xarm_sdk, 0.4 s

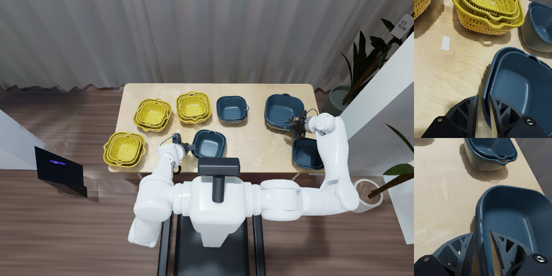R 466 -378 134, 45 46 -77, 89 -30 34, 18. L 342 132 115, 56 -23 -79, 7 -94 32, 12. Camera -193 31 1240, 46 0 -89, 1 -100 0
right.set_servo_cartesian([466.3, -377.7, 133.8, 156.1, -33.1, 85.0])
right.set_gripper_position(190)
left.set_servo_cartesian([342.1, 132.0, 114.7, 157.8, -31.2, 15.9])
left.set_gripper_position(126)

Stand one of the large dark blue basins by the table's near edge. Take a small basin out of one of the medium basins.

right.set_servo_cartesian([465.6, -389.0, 135.1, 157.6, -29.9, 88.0])
left.set_servo_cartesian([330.5, 122.5, 116.7, 158.4, -26.7, 13.8])
left.set_gripper_position(124)
